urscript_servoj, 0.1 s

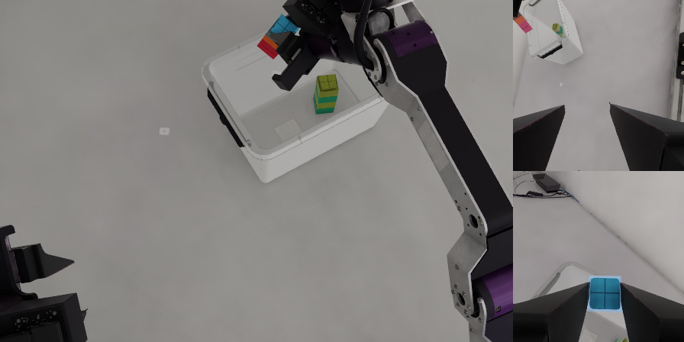R joints 19 127 132 -44 -17 -27, 546 -50 277, 59 51 -63, 75 -64 18, 31. L joints -25 62 92 -86 4 60, 186 191 352, 49 -29 -82, -87 -16 -46, 50. Camera 49 11 946, 40 -2 -92, -5 -100 0
servoj([0.3296, 2.2192, 2.3002, -0.7727, -0.2930, -0.4656]) # right
rq_move(167) # right
servoj([-0.4370, 1.0898, 1.6139, -1.5036, 0.0650, 1.0408]) # left
rq_move(112) # left

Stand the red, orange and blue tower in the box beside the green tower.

servoj([0.3374, 2.2465, 2.2881, -0.7892, -0.2760, -0.4571]) # right
rq_move(255) # right
rq_move(111) # left
